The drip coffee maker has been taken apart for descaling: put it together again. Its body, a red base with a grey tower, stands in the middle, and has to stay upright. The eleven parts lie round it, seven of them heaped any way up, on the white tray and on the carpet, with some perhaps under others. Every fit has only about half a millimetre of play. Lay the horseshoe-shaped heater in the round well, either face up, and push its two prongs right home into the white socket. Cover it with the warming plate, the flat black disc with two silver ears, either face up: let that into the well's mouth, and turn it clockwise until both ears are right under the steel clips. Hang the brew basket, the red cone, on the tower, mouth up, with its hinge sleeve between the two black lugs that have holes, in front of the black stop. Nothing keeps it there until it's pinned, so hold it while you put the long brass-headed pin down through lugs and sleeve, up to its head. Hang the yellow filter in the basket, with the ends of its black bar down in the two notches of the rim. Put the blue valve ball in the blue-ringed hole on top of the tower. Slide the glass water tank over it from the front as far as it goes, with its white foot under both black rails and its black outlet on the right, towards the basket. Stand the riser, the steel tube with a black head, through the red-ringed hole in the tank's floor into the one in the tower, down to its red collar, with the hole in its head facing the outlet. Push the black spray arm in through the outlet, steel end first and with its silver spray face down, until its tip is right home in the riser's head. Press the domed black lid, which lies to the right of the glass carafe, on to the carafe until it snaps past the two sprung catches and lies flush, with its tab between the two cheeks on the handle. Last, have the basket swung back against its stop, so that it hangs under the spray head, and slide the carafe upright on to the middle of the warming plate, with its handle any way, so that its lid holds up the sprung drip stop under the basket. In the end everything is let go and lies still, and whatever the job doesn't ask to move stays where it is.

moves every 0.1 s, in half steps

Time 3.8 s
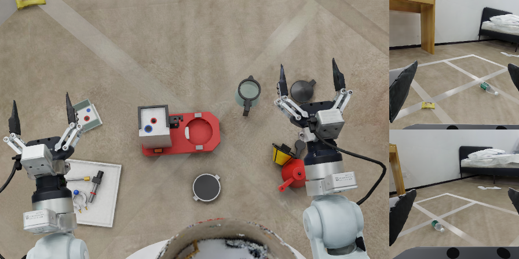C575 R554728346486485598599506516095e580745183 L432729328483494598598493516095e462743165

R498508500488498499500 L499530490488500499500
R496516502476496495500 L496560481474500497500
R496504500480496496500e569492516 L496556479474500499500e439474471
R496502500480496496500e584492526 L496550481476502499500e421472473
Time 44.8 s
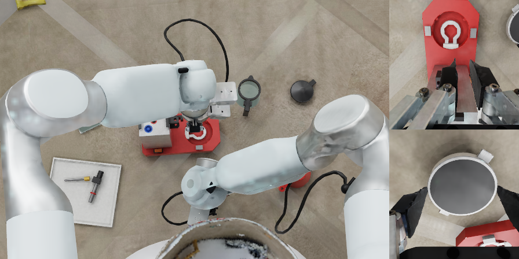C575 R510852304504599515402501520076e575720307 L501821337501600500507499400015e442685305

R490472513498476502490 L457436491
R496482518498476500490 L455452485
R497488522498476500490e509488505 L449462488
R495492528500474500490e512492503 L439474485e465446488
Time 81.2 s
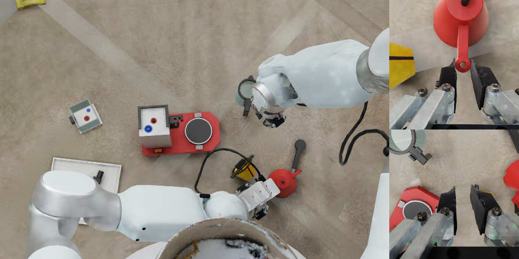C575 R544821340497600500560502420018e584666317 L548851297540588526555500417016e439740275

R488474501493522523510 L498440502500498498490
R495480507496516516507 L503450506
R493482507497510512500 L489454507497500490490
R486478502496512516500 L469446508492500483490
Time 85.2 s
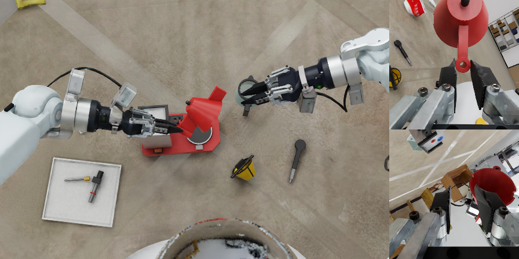C575 R527778341408534483496445416026e621685299 L496776322598520491511419442016e391708263

R487470507473508521500 L502496502
R489470507473506521500
R489470507476504519500
R491478505480504516500
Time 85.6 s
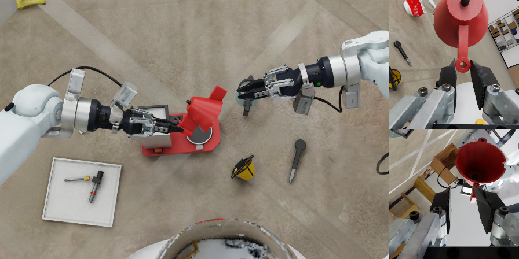C575 R525771341403516481502430429026e618692300 L497775323598520491511419442016e391708263

R491482505484502512500e496528496
R496490504489502507500
R495488506491502507500
R496486504489502511500
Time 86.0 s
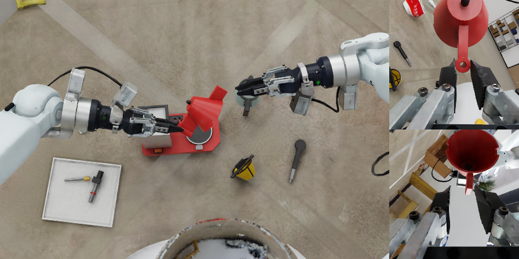C575 R524768342402507481507424435026e618696299 L497775322598520491511419442016e391708263

R494488503487500511500
R494490501487500509500
R493488505491502507500
R496494502496500504500e501516492
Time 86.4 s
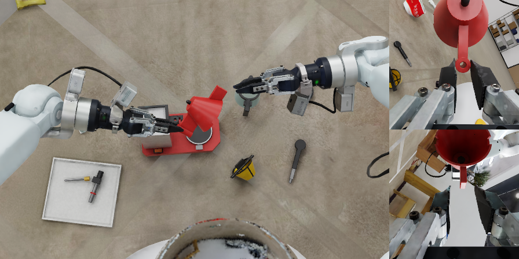C575 R523766342402501482511420441026e616698299 L497775322598520491511419442016e391708263

Re503512494
R499498506
R502500504
hold
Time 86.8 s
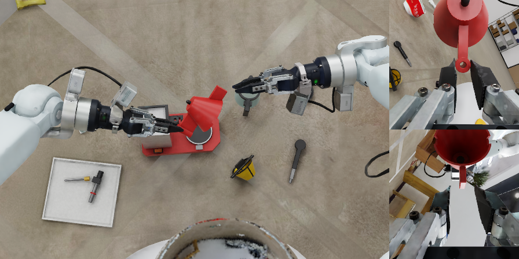C575 R523765342402500481511420442026e616700299 L497775322598520491511419442016e391708263

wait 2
R484500496
R471500493500502500500
R467498490
R473494491
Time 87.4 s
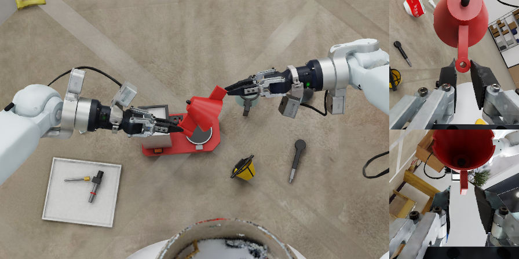C575 R518766341402500482511419442026e616700299 L497775322598520491511419442016e391708263

R478496495e505508493
R482496496e505512493
R486498498
R486500496
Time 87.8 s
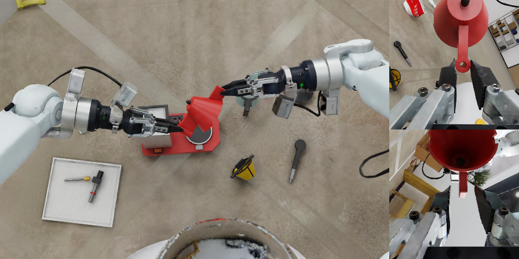C575 R515765340402500482511420442026e617701298 L497775323598520491511419442016e391708263

R486502496
R486500496
R488500497
R492500497
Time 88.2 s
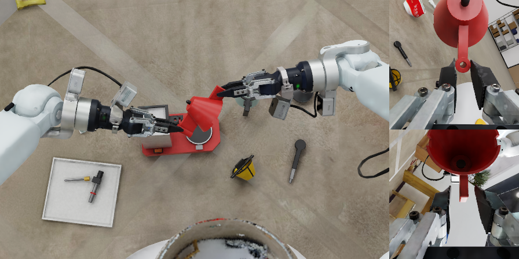C575 R513765340402500482511419442026e617701298 L497775323598520491511419442016e391708263

R496500500e503508494
R496500500500500500475e503508494
R500500502500502500475
R500502500500502500484
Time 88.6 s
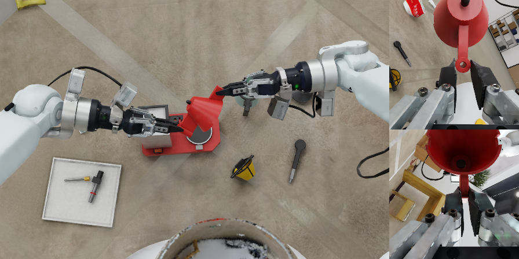C575 R512765340402500482511419442008e617702297 L497775322598520491511419442016e391708263

R500502500500500500494
R500500500500500500494
R500500500500500500494
hold
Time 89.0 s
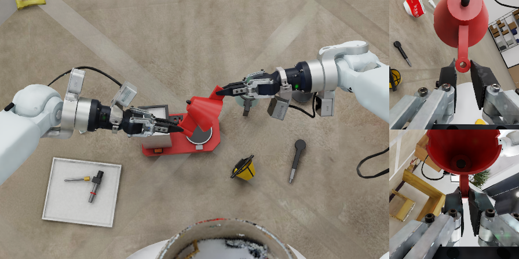C575 R512765340402500482511420442008e617702297 L497775323598520491511419442016e391708263

hold
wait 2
L500500500500500500519
L500500500500500500519
L500500500500500500516
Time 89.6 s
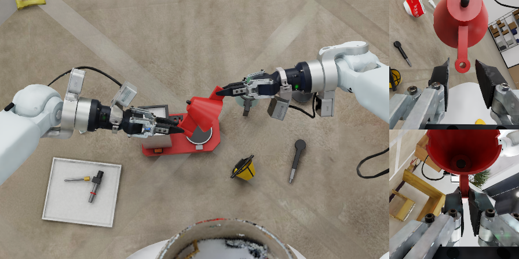C575 R512765340402500482511419442008e617702297 L497775323598520491511419442030e391708263

L500500500500500500506
hold
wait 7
L471494503
L445488506
